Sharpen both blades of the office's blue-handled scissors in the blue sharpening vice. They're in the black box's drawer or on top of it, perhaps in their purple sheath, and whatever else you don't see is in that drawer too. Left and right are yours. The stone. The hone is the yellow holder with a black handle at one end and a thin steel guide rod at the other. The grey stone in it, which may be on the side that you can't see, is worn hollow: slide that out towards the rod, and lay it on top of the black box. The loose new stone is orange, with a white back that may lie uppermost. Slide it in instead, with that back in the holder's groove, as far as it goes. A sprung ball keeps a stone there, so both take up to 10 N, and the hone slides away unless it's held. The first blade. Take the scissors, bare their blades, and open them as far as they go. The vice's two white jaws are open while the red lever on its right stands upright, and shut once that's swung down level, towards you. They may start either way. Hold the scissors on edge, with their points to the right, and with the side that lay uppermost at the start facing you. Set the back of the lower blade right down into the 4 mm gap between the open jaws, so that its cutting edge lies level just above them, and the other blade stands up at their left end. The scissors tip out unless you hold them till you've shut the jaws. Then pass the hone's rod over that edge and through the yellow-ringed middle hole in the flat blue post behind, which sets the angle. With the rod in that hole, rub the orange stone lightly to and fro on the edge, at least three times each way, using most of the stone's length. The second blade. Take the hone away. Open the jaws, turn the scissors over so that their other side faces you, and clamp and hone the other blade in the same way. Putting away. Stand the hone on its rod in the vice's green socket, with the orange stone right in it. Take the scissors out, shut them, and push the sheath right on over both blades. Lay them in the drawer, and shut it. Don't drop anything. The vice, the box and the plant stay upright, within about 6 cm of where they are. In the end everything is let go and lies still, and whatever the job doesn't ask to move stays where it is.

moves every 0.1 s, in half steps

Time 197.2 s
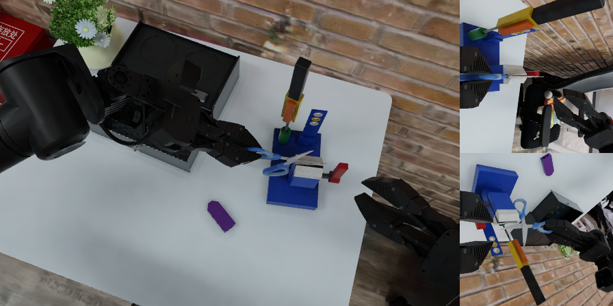C568 R549643295442539571518421558026e611592171 L509651312582557488486500401009e384622278

R524534491448550579500
R524534491449548581500
R521528494456540572505
R517524494462532565505
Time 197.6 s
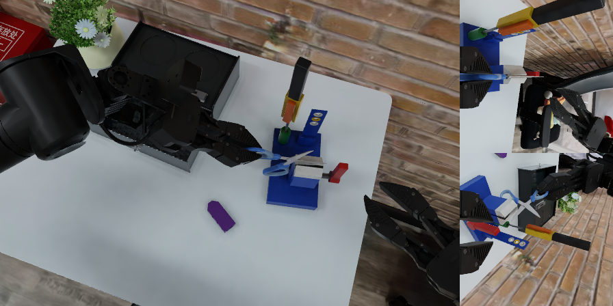C568 R555648295448532579578479559028e611590170 L509651312582557488486500401009e384622278

R511516496474522546505
R505512496484514527500
R501504497494506513500
R499502496
